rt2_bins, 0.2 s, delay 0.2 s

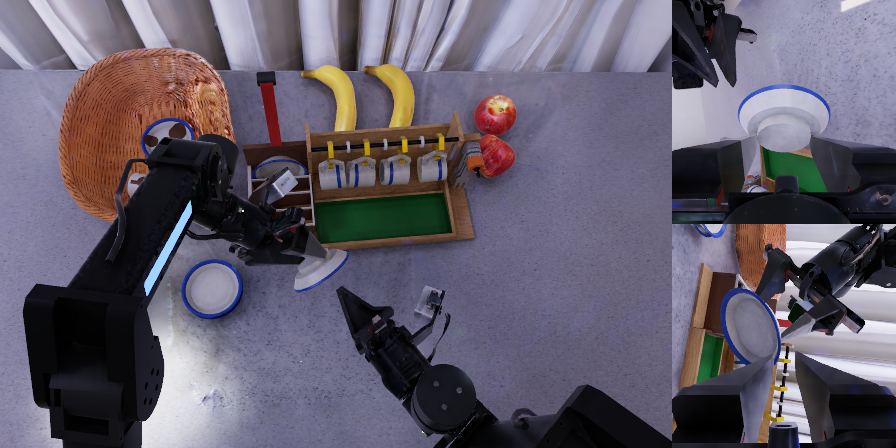R 327 -17 164, 85 51 -13, 8 12 99, 18. L 400 29 132, -26 -74 -62, 13 61 -79, 51. Camera 156 18 804, 40 -5 -92, -9 -100 1

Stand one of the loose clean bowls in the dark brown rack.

0 133 131 126 128 128 128 203 128 128 128 128 128 129 224
